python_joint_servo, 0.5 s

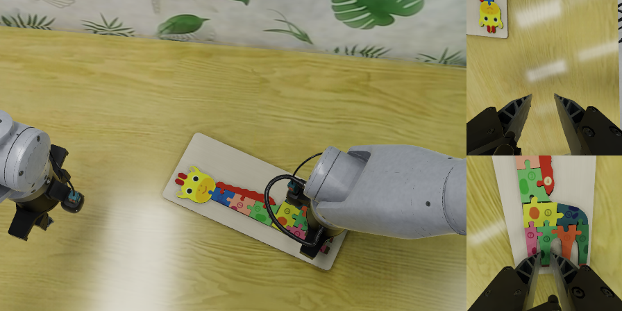R joints 9 -74 -56 -93 101 37 0, 363 -93 20, 0 0 -100, 92 -40 0, 14. L joints -13 -13 35 -108 -3 17 -66, 327 337 122, 0 0 -100, -97 23 0, 37. Camera 100 27 1084, 34 4 -94, 11 -99 0
right.servo_j([0.153, -1.286, -0.970, -1.615, 1.759, 0.647, 0.003])
right.gripper.move(0.014)
left.servo_j([-0.219, -0.235, 0.616, -1.892, -0.051, 0.291, -1.153])
left.gripper.move(0.037)

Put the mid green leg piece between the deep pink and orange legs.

right.servo_j([0.172, -1.282, -0.967, -1.630, 1.771, 0.659, 0.000])
right.gripper.move(0.019)
